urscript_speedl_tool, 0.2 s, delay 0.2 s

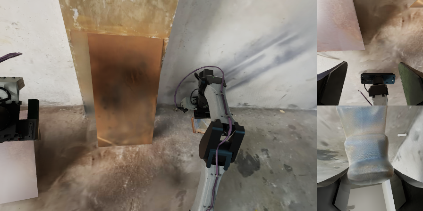R 357 656 514, 32 93 15, -1 -15 99, 62. L -306 478 233, -5 90 44, 99 -1 13, 87. Camera 784, 12 78 62, 99 -15 0

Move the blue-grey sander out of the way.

speedl(in_tool([-0.008, -0.001, 0.000, 0.00, 0.00, 0.03]), a=5) # right
rq_move(194) # right
speedl(in_tool([0.000, 0.000, 0.000, 0.00, 0.00, 0.00]), a=5) # left
rq_move(0) # left
